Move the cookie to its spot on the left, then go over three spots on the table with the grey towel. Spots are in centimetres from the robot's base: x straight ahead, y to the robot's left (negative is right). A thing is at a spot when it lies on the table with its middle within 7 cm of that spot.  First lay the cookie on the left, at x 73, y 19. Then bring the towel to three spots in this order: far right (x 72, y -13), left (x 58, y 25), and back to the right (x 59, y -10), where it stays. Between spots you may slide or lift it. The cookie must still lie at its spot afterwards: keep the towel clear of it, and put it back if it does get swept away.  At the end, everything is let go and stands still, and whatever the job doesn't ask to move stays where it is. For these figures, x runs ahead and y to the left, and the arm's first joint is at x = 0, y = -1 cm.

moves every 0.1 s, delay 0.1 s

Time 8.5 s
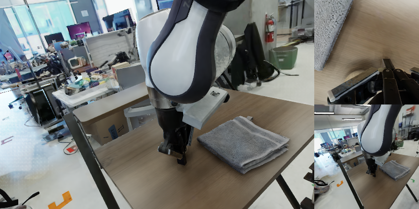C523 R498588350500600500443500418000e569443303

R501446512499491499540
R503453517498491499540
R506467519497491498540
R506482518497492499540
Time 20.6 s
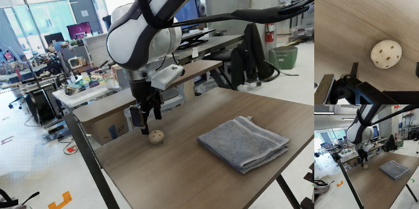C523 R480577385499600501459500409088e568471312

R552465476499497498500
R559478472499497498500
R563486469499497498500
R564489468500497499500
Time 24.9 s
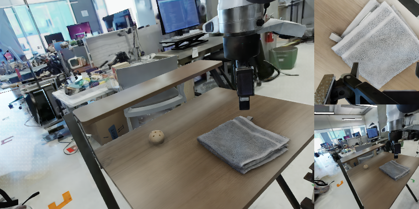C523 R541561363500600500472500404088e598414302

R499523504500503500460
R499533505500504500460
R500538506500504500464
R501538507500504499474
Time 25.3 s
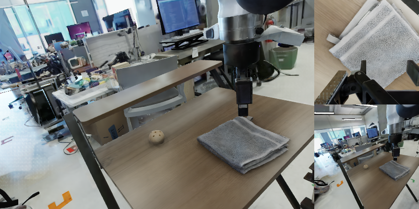C523 R541566363499600499470499405061e597417304

R501535507501504499483
R500528507501504499493
R499522506
R499518505
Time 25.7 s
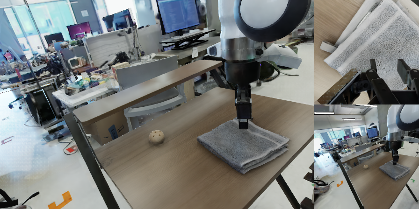C523 R541575363499600499466499406039e594423309

R499514505
R500513505
R500509505
R500509504
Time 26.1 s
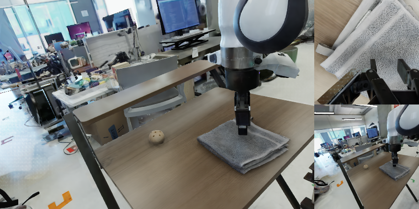C523 R541580363499600499465498407039e592426311

R501509504
R501510504
R501508504
R501506504
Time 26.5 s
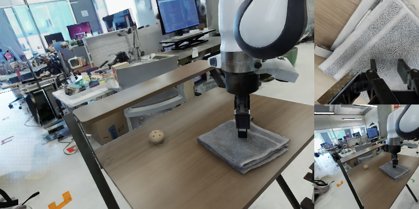C523 R541582363499600499464498407039e591427312

R501504504
R501502504501499498460
R501501503501499499460
R500501502501500499463
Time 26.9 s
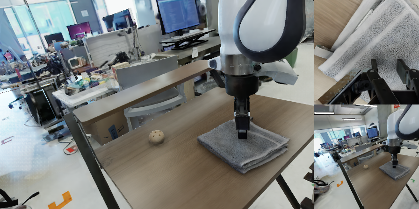C523 R541583364499600500465499406032e590428312

R501501501500500499473
R501501500500500500482
R501501500500500500490
R501501500500500500491
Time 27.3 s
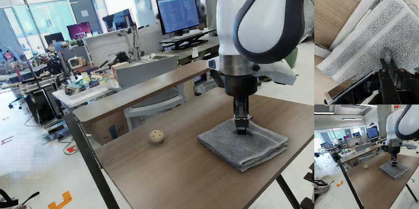C523 R541583364500600500465500406009e589429311

R501500500500500500491
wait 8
R502494509
R504489519
R506489533
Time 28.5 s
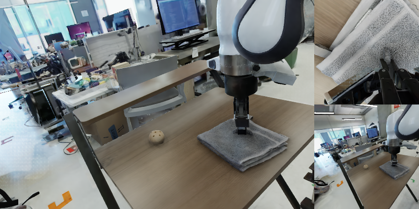C523 R541583365500600501465501406009e590429312

R508491543
R508494543
R508498545
R506501545497498500491
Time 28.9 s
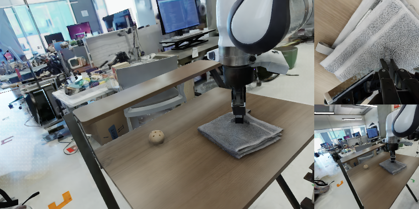C523 R544580377500600502463502407009e592430314

R504502547497498500491
R501501534497498500491
R499501535497498501491
R499501536497498501491
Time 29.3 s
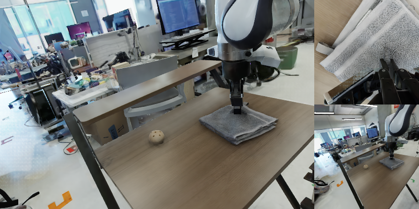C523 R547580390501600502463503407009e594435319

R500500543497498501491
R501499548497498501491
R501500549497498502491
R500500546497498502491
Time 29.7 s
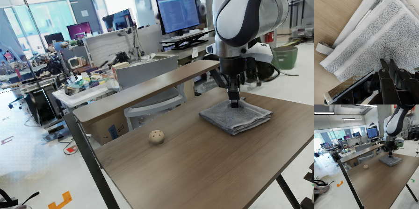C523 R549580402502600502463503407009e595440323

R497501534497498502491
R495501528497498502491
R493500524497498503491
R493499522497498503491
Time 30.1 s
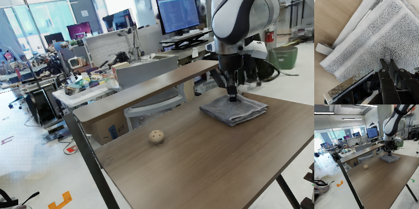C523 R551581413503600503464503407009e596447327

R494498519497498503491
R494498516497498503491
R493498511496498503491
R493497509496498503491
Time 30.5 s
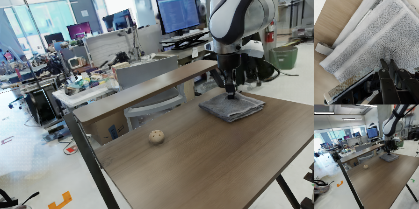C523 R552581418503600503464504407009e596451328

R493497508496499503491
R493496509497499503491
R493496509497499504491
R493497508497498504491
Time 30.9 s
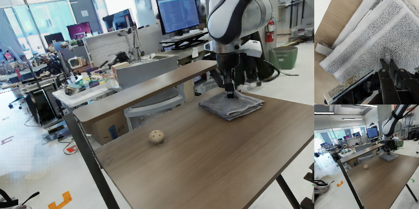C523 R552581421503600503464504407009e597454329

R493497505496498503491
R493497502496498503491
R492496500496499504491
R492496499497499504491
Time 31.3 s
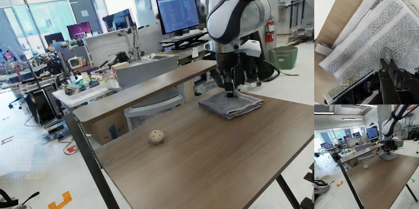C523 R552582423503600503464504407009e597455330

R492496499497499504491
R492495499497499504491
R493496499497499503491
R495497499498499502491
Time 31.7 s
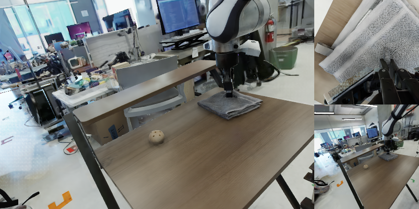C523 R551581423502600502464502407009e597456330

R497499499
hold
hold
hold
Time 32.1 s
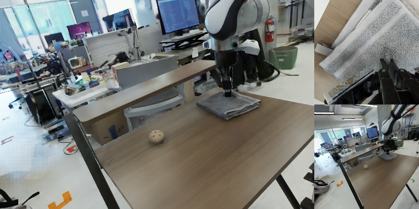C523 R550581423500600500465500406009e597456330

hold
hold
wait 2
R498499491
R496499481
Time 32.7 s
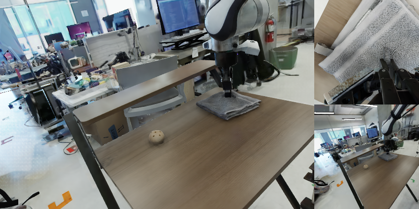C523 R550581422500600500465500406009e597456330

R493500466
R492498455
R493495451
R493492446
